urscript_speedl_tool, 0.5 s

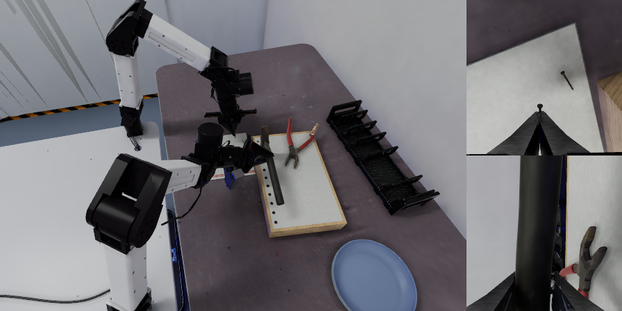R 100 585 401, 97 20 13, -20 98 4, 21. L 4 670 557, 19 95 -25, 96 -23 -15, 0. Camera 719, 0 82 57, 100 0 0

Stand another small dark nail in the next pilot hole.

speedl(in_tool([0.000, 0.000, 0.000, 0.00, 0.00, 0.00]), a=5) # right
rq_move(255) # right
speedl(in_tool([-0.015, 0.019, -0.017, -0.29, 0.16, 0.64]), a=5) # left
rq_move(255) # left
